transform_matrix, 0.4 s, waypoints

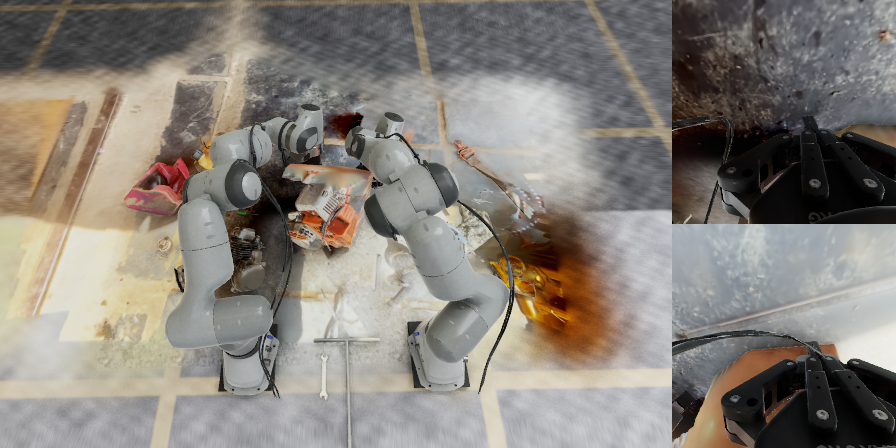R 584 -105 33, -18 22 -96, -62 -78 -6, 0. L 606 111 24, -29 5 -96, 9 -99 -8, 0. Camera -193 16 1232, 46 0 -89, -2 -100 -1
right matrix: 0.761 -0.623 -0.180 0.584 -0.587 -0.780 0.219 -0.105 -0.277 -0.061 -0.959 0.033; gripper: 0.000
left matrix: 0.952 0.089 -0.292 0.606 0.108 -0.993 0.050 0.111 -0.286 -0.079 -0.955 0.024; gripper: 0.000

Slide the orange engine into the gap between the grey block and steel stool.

right matrix: 0.758 -0.623 -0.191 0.572 -0.583 -0.780 0.228 -0.100 -0.291 -0.061 -0.955 0.033
left matrix: 0.945 0.089 -0.315 0.589 0.109 -0.993 0.045 0.109 -0.309 -0.077 -0.948 0.026
